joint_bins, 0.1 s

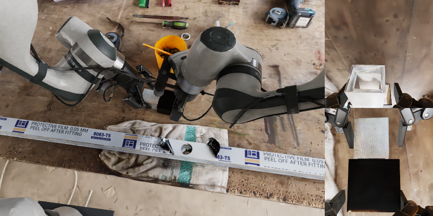R joints 139 -72 -111 -128 -87 132 2, 425 34 15, 3 25 -97, 99 -16 -1, 89. L joints 20 27 -30 -137 -51 150 -43, 447 118 23, -8 -58 -81, 99 -14 0, 77. Camera 77 7 698, 44 9 -89, 12 -99 -5

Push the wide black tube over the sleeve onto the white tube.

128 128 128 128 128 128 128 255 128 128 128 128 128 128 128 223
